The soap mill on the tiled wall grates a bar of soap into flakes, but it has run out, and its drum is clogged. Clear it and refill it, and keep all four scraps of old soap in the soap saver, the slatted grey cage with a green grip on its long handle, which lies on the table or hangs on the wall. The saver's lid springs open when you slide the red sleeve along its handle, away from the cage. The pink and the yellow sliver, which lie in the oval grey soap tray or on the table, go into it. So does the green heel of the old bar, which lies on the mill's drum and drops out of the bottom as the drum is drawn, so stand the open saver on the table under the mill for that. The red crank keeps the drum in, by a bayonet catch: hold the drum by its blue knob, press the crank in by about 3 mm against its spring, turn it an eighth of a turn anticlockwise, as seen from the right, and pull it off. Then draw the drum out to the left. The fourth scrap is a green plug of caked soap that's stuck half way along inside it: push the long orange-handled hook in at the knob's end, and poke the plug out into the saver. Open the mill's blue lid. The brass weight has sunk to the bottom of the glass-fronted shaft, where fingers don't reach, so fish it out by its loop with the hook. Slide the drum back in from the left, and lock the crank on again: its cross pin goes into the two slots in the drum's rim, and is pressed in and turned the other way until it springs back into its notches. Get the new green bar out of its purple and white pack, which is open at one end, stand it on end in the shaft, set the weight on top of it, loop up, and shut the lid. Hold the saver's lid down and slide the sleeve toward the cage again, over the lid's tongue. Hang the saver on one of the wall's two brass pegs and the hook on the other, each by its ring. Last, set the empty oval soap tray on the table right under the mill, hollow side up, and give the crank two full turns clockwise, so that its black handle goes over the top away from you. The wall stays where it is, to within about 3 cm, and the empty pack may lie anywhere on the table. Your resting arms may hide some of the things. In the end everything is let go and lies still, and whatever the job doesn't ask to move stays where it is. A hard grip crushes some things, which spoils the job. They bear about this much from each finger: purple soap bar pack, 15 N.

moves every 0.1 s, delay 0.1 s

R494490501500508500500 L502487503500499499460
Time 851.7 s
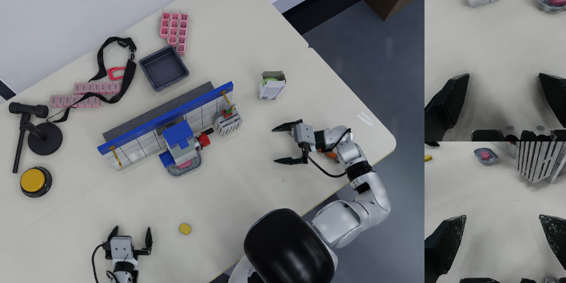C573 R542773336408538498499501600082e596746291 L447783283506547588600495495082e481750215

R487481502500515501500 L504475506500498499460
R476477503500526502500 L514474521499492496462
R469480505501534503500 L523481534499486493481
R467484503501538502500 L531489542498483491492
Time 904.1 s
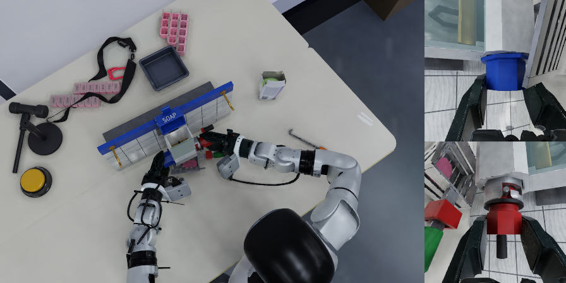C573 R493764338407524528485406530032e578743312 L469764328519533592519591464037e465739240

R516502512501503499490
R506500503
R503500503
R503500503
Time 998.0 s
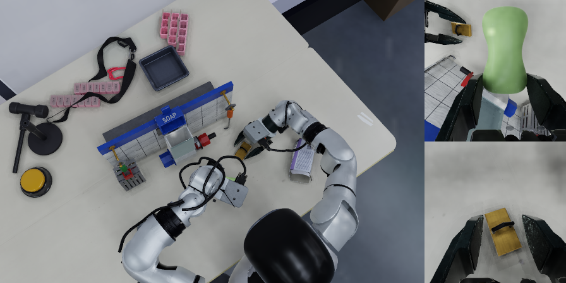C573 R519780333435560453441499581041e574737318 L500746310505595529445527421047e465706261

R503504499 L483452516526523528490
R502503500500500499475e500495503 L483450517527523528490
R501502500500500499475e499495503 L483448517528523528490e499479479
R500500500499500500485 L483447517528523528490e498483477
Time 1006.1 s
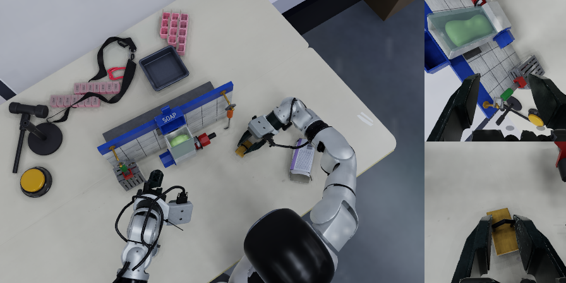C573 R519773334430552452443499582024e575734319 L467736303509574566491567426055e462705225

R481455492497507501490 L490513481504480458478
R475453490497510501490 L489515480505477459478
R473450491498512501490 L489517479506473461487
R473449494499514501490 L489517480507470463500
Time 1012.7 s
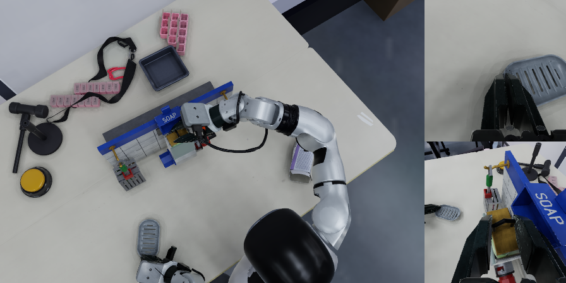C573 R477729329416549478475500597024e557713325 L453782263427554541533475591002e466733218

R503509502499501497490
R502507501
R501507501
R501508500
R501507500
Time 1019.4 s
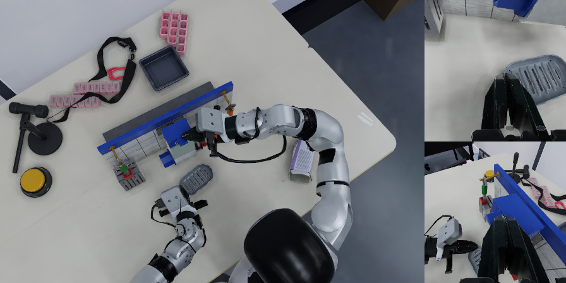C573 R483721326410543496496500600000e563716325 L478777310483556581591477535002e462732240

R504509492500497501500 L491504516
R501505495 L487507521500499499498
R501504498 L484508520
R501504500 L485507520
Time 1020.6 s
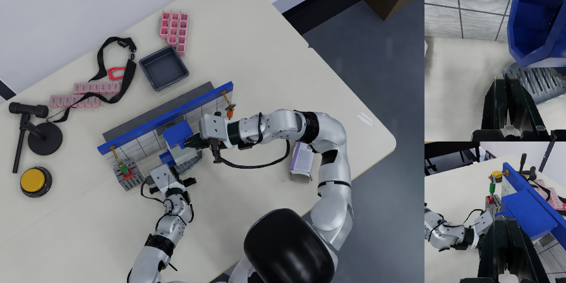C573 R484723322409541492492501600000e565718325 L470782325483555582590475535002e465736249

R500503501 L498501499
R500503500 L498501499
R500502499 L498501499
R500502499 L498501499
L498501499
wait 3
R511492501500500498500 L500501499500500500514
R522483503 L500501500500500500514
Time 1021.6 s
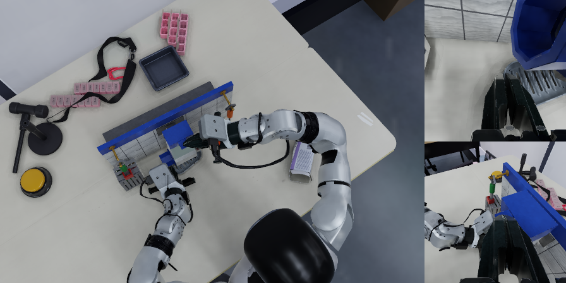C573 R484723323409542493492500600000e566717325 L469782325483555582590475535004e465736249

R526493505509500497536 L500501500501500500510
R521501506517500500536
R512510504523499501526 L502493499
R506512507524500503507 L502488497
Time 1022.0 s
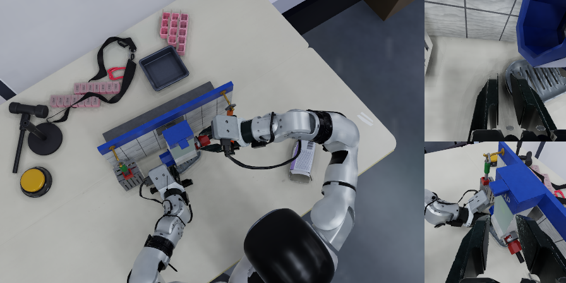C573 R494728326414552501494487599035e572716324 L469782325482555582590475536014e464735248

R503513506524499503500 L505483489
R503514508524500502500 L507480482
R502513508525500502500 L508477473501501500525e493492472
R502514507524499502500 L512478468501502499525e494491467
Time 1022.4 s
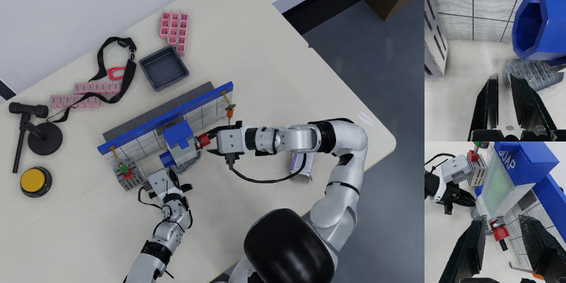C573 R497738328417553515493463593035e577720322 L469777318481555581590476537025e462731241

R503515507524499502500 L502474461504511505514
R503515508524499502500 L491468456508519510500
R502515507525499502500 L485469451509525513500
R502516507525499502500 L485469451509528513500
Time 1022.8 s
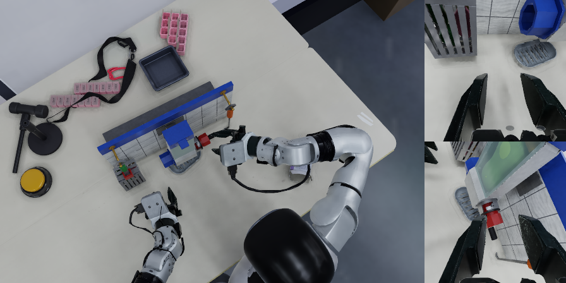C573 R500748332419551529491441580035e580723321 L464768301489550586596485522038e462721225

R501516506524498501500 L487471452509529513500
R501516505524498501500 L484473450509529513500
R501517505524498501500 L490483467506519508500
R503520506523498500500 L495491485503509504500
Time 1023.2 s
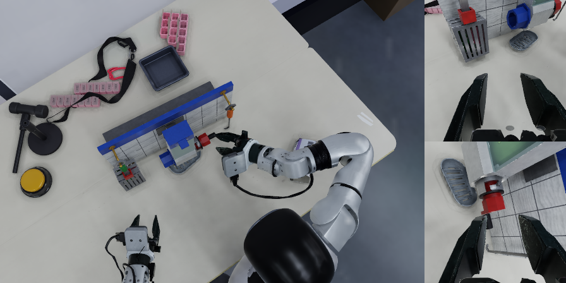C573 R503758334421544543489422561035e580728319 L457758285509541591600499491038e466708214

R503520506523498500500 L501499496
R503519506523498500500 L499502496
R502520505523498500500 L498502496
R503520506523499499500 L498503496
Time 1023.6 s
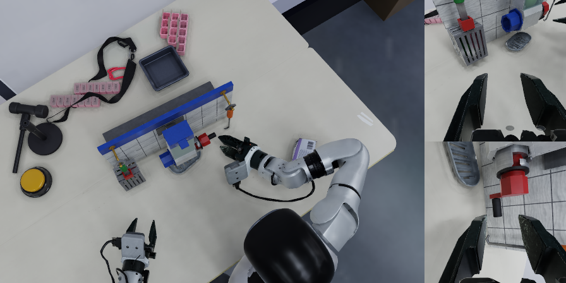C573 R505767337423535553486409539035e579733318 L458757285512540591599499487038e467706214

R501512503515499500500 L498502497
R500502502508498501500 L499502498
R497495499503498502500
R495494497501497503500
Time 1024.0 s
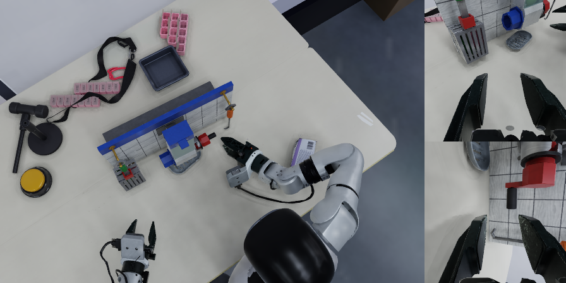C573 R507772338424530558483405526035e578737317 L458758284512540591599499488038e467706214

R495494498500498503500
R495494498500498503500
R496494499
R497495499
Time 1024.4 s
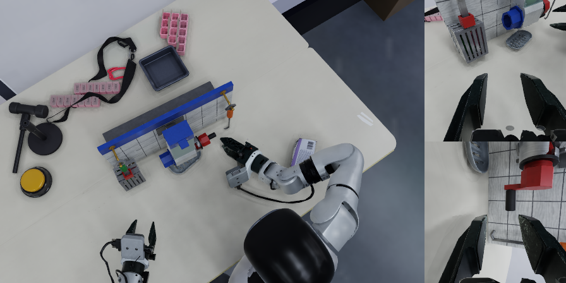C573 R506771338423528557484405526035e578737317 L458758284512540591599499488038e467706214

R498497499
R498498499
hold
hold
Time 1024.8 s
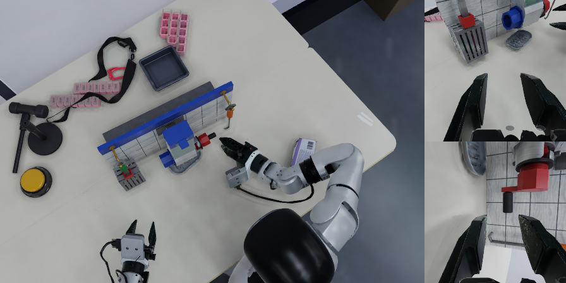C573 R505770338422528556485405526035e577737317 L458758284512540591599499488038e467706214

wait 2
R491500506500500501500
R481500513500499502500
R478504518
R481508518
R487509515
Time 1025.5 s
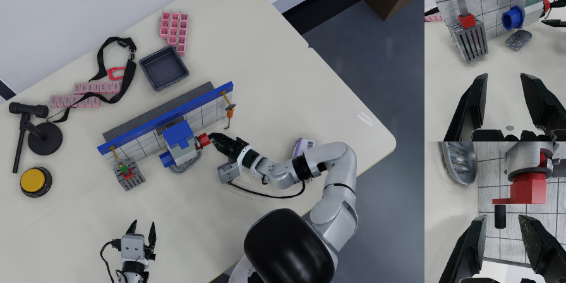C573 R498770342420525555487404525035e573738318 L458758284512540591599499488038e467706214

R491508512
R496505507
R499503504
R501502502
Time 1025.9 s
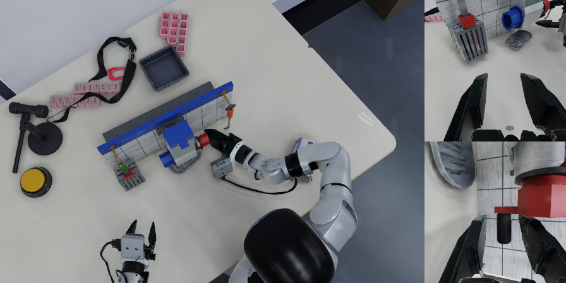C573 R495771344421525555487404525035e570738318 L458758284512540591599499488038e467706214

R500502502
R500502502499501500465
R500501502499501500465
R500500501499500500479
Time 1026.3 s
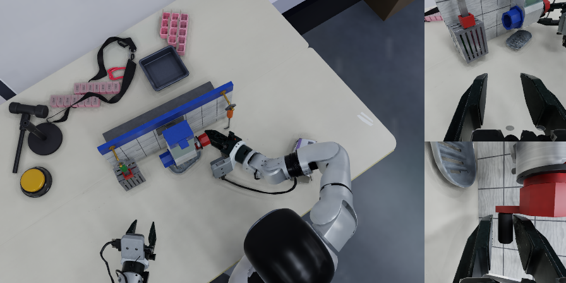C573 R495772345421526556487404526013e569738318 L458758284512540591599499488038e467706214

R501500501500500500488
R500500500500500500488
R501500501500500500488
hold
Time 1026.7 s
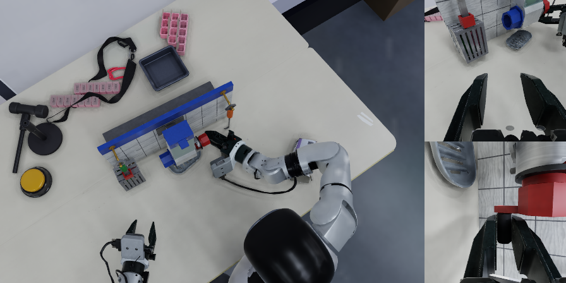C573 R495772345421526556487404526013e569738318 L458758284512540591599499488038e467706214

hold
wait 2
R503503497
R506506493
R508506489
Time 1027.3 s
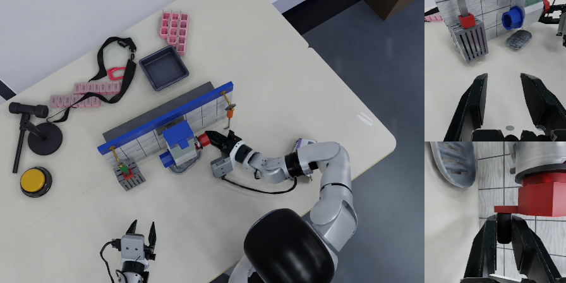C573 R496772344421525555488404526013e570739318 L458758284512540591599499488038e467706214

R508505487
R508502487
R507498488
R507494488
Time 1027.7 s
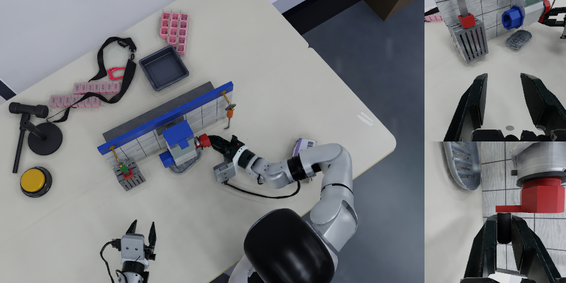C573 R498772340421525555488404526013e572739317 L458758284512540591599499488038e467706214

R507491490
R505488492
R504486494
R503484495
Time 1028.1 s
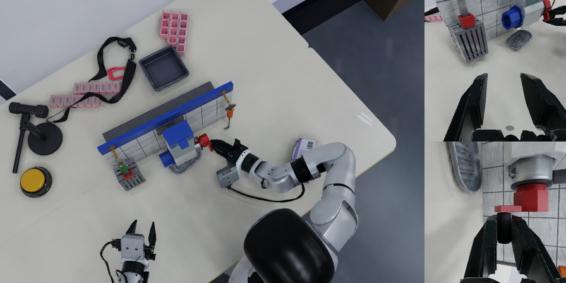C573 R499769337421527554486405527013e573737318 L458758284512540591599499488038e467706214

R503482497
R502480500
R500480501
R500481503
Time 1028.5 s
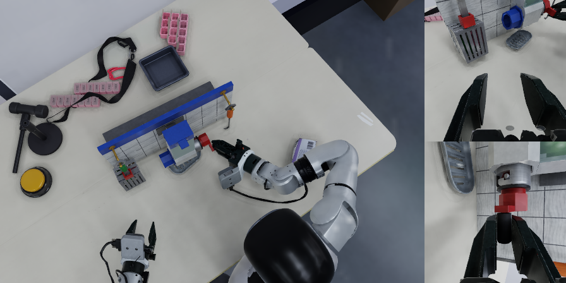C573 R500764336421527554486405527013e574735319 L458758284512540591599499488038e467706214

R499482503
R498484504
R498485505
R497485506
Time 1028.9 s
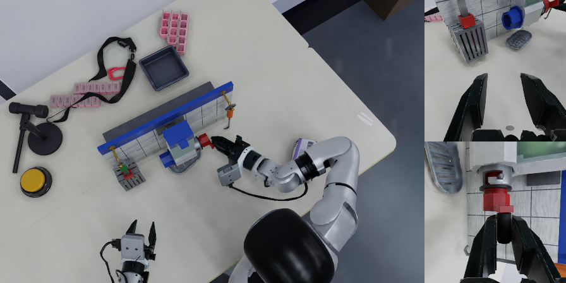C573 R499759337421528554485405528013e574733320 L458758284512540591599499488038e467706214

R497485507
R496487509
R495487510
R494489513503501502490
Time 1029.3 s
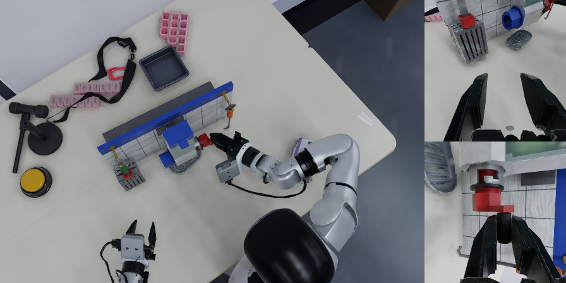C573 R498757339421529554484405529013e574731321 L458758284512540591599499488038e467706214

R495491514503501502490
R494493514502501502490
R494496513
R494499513
